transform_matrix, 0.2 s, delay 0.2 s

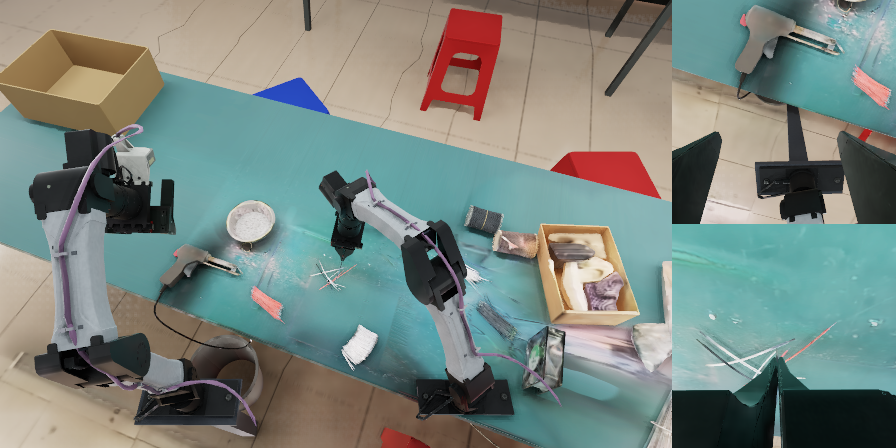R 347 -40 43, 7 6 -100, -21 -97 -7, 0. L 274 351 306, 46 -1 -89, -2 -100 0, 87. Camera -135 -22 978, 53 0 -85, 0 -100 0
right matrix: 0.974 -0.215 0.068 0.347 -0.219 -0.974 0.058 -0.040 0.053 -0.071 -0.996 0.043; gripper: 0.000
left matrix: 0.886 -0.023 0.462 0.274 -0.018 -1.000 -0.014 0.351 0.463 0.004 -0.887 0.306; gripper: 0.087

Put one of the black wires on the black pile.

right matrix: 0.975 -0.210 0.073 0.346 -0.214 -0.975 0.056 -0.042 0.060 -0.070 -0.996 0.047
left matrix: 0.886 -0.023 0.463 0.274 -0.018 -1.000 -0.014 0.351 0.463 0.004 -0.886 0.306
